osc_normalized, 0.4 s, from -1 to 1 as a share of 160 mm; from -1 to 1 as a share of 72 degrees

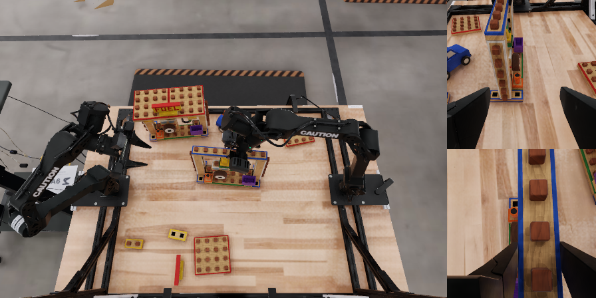R 71 -5 226, 4 50 -86, 100 -9 -1, 31. L 48 269 256, -7 -87 -49, -100 8 -1, 55. Camera -296 6 1050, 42 1 -91, 0 -100 -1

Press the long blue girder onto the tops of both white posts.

[0.000, -0.003, -0.024, -0.012, 0.000, 0.000, -0.16, 0.000, 0.000, 0.000, 0.000, 0.000, 0.000, -0.40]
